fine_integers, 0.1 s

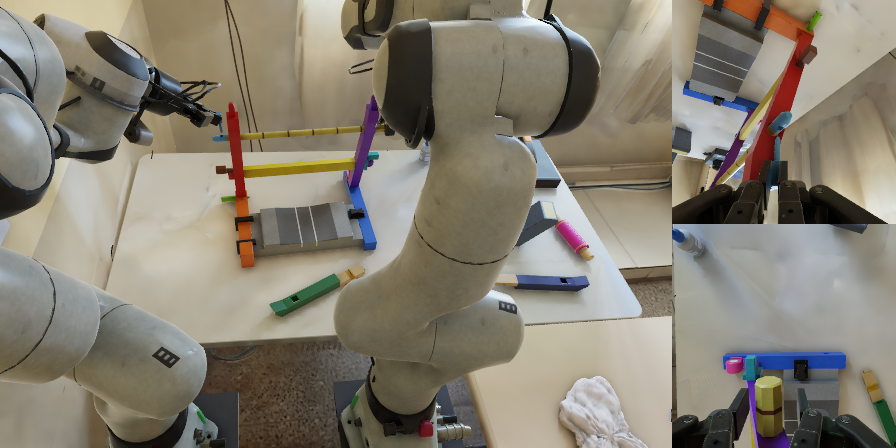R 552 -271 277, 0 1 -100, -100 -7 0, 43. L 518 108 328, 41 -60 -69, 83 56 1, 10. Camera -317 -1 922, 66 -13 -74, -12 -99 7
55241,-27121,27701,-22951,21417,125,4317,51790,10839,32845,11200,21017,-4683,983

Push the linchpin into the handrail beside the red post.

55527,-27257,26664,-22901,21344,-119,4268,51790,10841,32845,11200,21017,-4683,32
